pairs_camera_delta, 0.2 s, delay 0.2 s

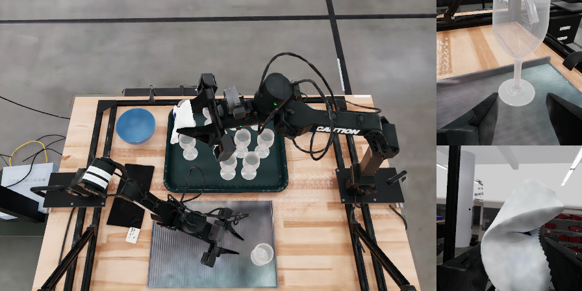R -76 -48 585, -93 14 -34, -26 -90 34, 39. L 60 310 928, 89 44 16, -35 85 -39, 39. Camera 1047, -1 -42 -91

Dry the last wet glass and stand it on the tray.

R: position x=+20 y=+12 z=+25 rotation rx=-0.1 ry=-0.1 rz=-0.3 grip=-3 | L: grip=+1
